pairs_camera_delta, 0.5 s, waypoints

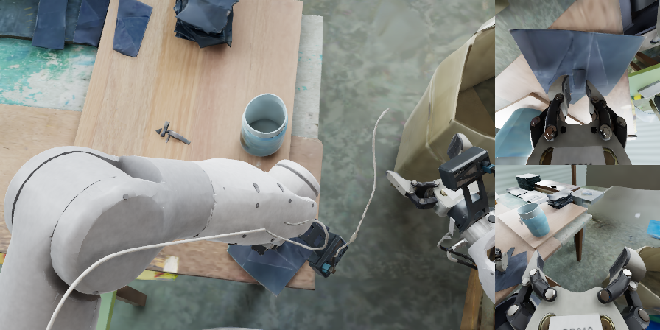R 285 -22 848, -48 -75 45, 87 -46 17, 125. L 44 130 922, 0 34 94, -59 76 -27, 27. Camera 930, 0 -34 -94

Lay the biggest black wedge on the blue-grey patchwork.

R: position x=+0 y=+0 z=+0 grip=+1 | L: position x=+1 y=-6 z=-21 rotation rx=-0.1 ry=+0.0 rz=+0.0 grip=+7
